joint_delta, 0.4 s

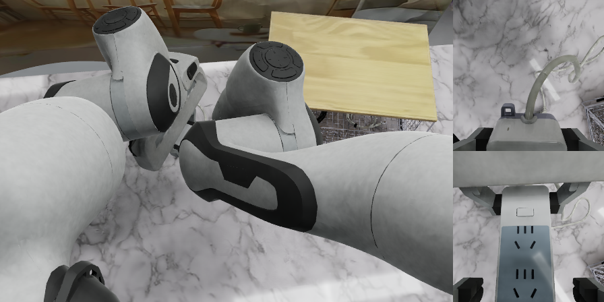R joints 26 -2 0 -140 19 147 -3, 452 15 251, 9 24 -97, 86 -50 -4, 74. L joints -9 5 -3 -130 -18 129 -15, 490 86 235, -13 -23 -97, 87 -50 0, 48. Camera 87 40 960, 45 -4 -89, -9 -100 0

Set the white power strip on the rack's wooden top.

R515516497499500513511502 L500500500500500500500458
